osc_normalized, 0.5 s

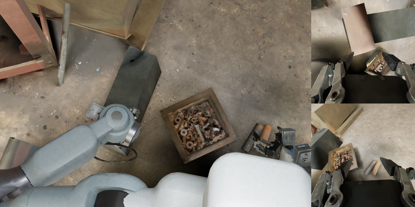R 323 -146 211, 63 34 -70, 33 -93 -16, 84. L 246 274 221, 15 -1 -99, 94 -32 14, 81. Camera -2 139 1686, 23 4 -97, 19 -98 0

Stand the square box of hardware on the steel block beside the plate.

[0.107, 0.275, -0.139, 0.097, 0.258, 0.255, -0.27, 0.005, -0.418, -0.017, 0.000, -0.258, -0.376, -0.12]
